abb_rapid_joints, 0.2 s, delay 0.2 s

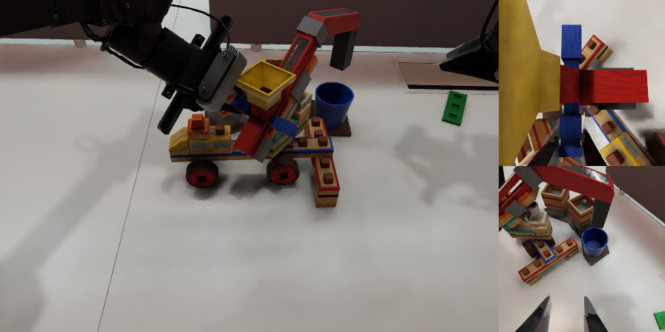R joints -7 89 84 -51 -43 -47, 391 -230 231, 45 64 -62, 81 -58 -2, 26. L joints -18 111 94 -48 43 112, 392 46 154, 4 -75 -66, -63 49 -60, 16. Camera -74 40 533, 68 -2 -74, 0 -100 2
T_ROB_R: MoveAbsJ [-6.6,89.3,83.5,-50.5,-43.3,-47.4], vmax, fine, tool0;
T_ROB_R: g_MoveTo 26.5;
T_ROB_L: MoveAbsJ [-18.2,111.3,94.1,-47.9,43.2,112.3], vmax, fine, tool0;
T_ROB_L: g_MoveTo 16.0;

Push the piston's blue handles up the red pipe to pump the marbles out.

T_ROB_R: g_MoveTo 26.9;
T_ROB_L: MoveAbsJ [-18.5,113.0,99.3,-49.0,42.9,111.5], vmax, fine, tool0;
T_ROB_L: g_MoveTo 0.0;
